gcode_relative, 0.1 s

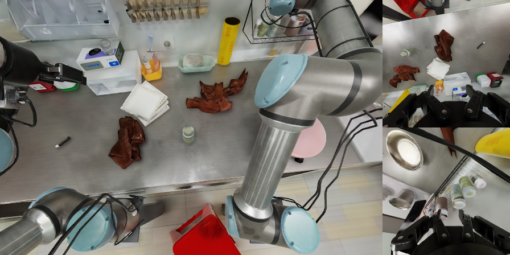R 881 -433 332, 41 -49 -77, 75 66 -2, 53. L 376 357 415, 47 -1 -88, 3 100 1, 87. Camera 77 10 746, 43 1 -90, 1 -100 0

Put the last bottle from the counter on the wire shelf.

T1 G91 G1 X-1.1 Y-0.5 Z0.5 A0.0 B0.0 C0.0 S53.2
T2 G91 G1 X0.0 Y0.0 Z0.0 A0.0 B0.0 C0.0 S87.3
